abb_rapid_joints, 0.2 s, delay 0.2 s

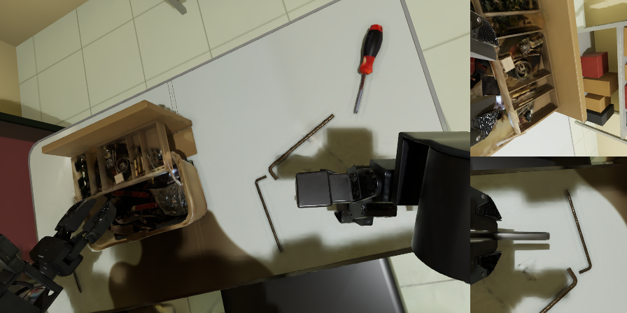R joints 51 -91 -22 -141 -38 41 31, 232 -230 78, -2 41 -91, 98 -18 -10, 13. L joints 19 23 35 -157 44 86 -14, 354 266 194, 70 -31 -65, -33 -94 9, 46. Camera 230 -273 727, 22 34 -92, -23 -89 -38
T_ROB_R: MoveAbsJ [51.0,-90.5,-21.9,-141.2,-37.6,41.1,31.3], vmax, fine, tool0;
T_ROB_R: g_MoveTo 12.8;
T_ROB_L: MoveAbsJ [19.4,23.2,35.1,-157.1,44.4,86.1,-14.0], vmax, fine, tool0;
T_ROB_L: g_MoveTo 46.0;

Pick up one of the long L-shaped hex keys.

T_ROB_R: MoveAbsJ [49.6,-98.6,-29.1,-138.4,-74.9,45.5,8.3], vmax, fine, tool0;
T_ROB_R: g_MoveTo 0.0;
T_ROB_L: MoveAbsJ [2.2,31.1,25.9,-142.0,92.7,88.8,31.2], vmax, fine, tool0;
T_ROB_L: g_MoveTo 45.8;
